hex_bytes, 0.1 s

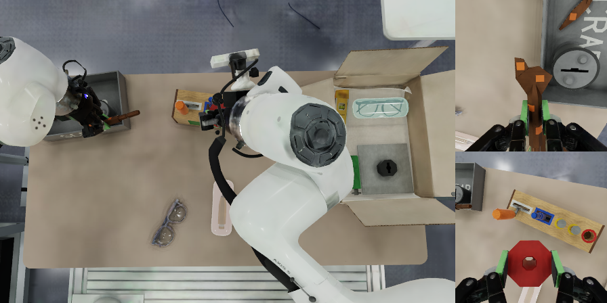R -21 623 156, -34 88 32, 93 27 24, 56. L -345 783 169, 10 98 -14, -18 16 97, 19. Camera 904, -1 99 11, 100 1 0

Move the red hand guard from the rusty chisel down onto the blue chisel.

8197F580C7D38127DBCFF8368448187E48107FDFFF
